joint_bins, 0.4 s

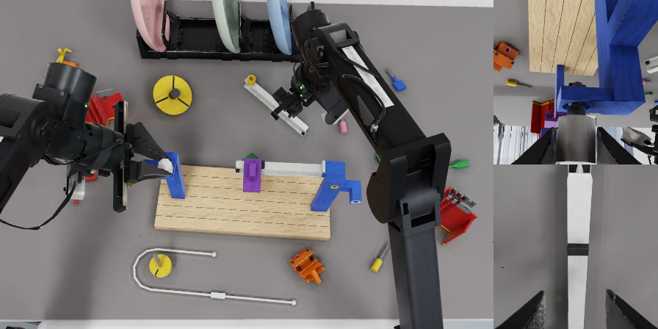R joints 17 136 129 -65 -9 153, 503 -115 68, 20 18 -96, -71 70 -2, 34. L joints -15 85 77 -60 42 -118, 285 109 214, 9 -70 -71, 99 11 1, 20. Camera -5 9 853, 42 -4 -91, 0 -100 4

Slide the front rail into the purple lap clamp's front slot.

128 128 128 128 128 128 96 128 130 147 111 128 128 0
